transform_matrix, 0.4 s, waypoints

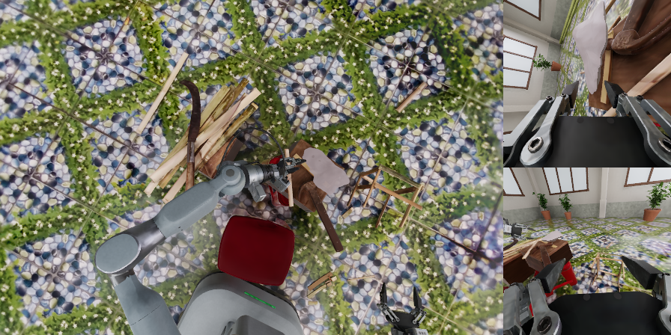R 419 -316 542, 92 29 -28, 30 -95 0, 101. L 652 135 455, 56 -70 -45, -58 6 -81, 49. Camera 509 282 1317, 6 2 -100, 44 -90 1
right matrix: 0.265 0.301 0.916 0.419 0.084 -0.954 0.289 -0.316 0.960 0.001 -0.278 0.542; gripper: 0.101
left matrix: -0.591 -0.581 0.560 0.652 -0.717 0.059 -0.695 0.135 0.371 -0.812 -0.451 0.455; gripper: 0.049

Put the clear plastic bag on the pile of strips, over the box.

left matrix: -0.590 -0.582 0.560 0.681 -0.717 0.058 -0.695 0.096 0.372 -0.811 -0.451 0.427; gripper: 0.050
